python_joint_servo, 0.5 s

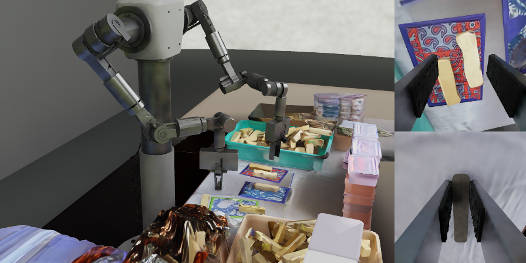R joints 123 -104 -134 -56 13 90 120, 305 -17 16, 0 0 -100, -97 -24 0, 15. L joints -119 -91 141 -73 -25 92 -35, 505 199 109, -4 -6 -100, -24 -97 7, 48. Torso joints 400. Base. Camera 835 -1676 910, -33 88 -34, 93 35 0
right.servo_j([2.153, -1.823, -2.336, -0.975, 0.235, 1.567, 2.101])
right.gripper.move(0.015)
left.servo_j([-2.072, -1.593, 2.469, -1.273, -0.444, 1.599, -0.615])
left.gripper.move(0.048)
torso.move(0.400)
base.move(0.000, 0.000, 0.000)

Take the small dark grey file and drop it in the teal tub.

right.servo_j([2.230, -1.755, -2.255, -1.090, 0.406, 1.667, 2.016])
right.gripper.move(0.000)
left.gripper.move(0.047)
